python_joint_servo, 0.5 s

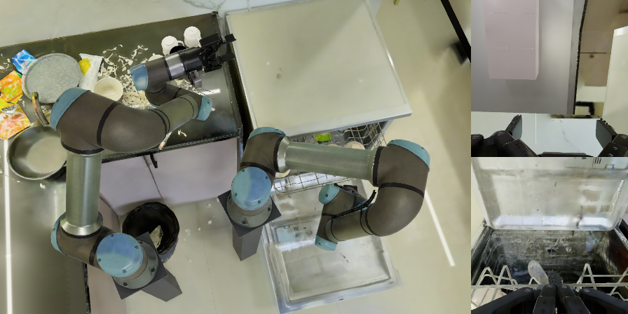R joints -46 -23 129 -177 -60 -124, -29 -612 -280, 55 -16 -82, 27 96 0, 1. L joints 40 -55 103 -229 -135 -90, 396 -360 330, -10 -99 -1, 0 1 -100, 87. Camera -331 16 1489, 32 -17 -93, -47 -89 0
right.servo_j([-0.800, -0.407, 2.249, -3.093, -1.051, -2.168])
right.gripper.move(0.001)
left.servo_j([0.690, -0.956, 1.799, -3.998, -2.365, -1.568])
left.gripper.move(0.087)

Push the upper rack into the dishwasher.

right.servo_j([-0.731, -0.389, 2.256, -3.153, -1.028, -2.092])
right.gripper.move(0.000)
left.gripper.move(0.088)
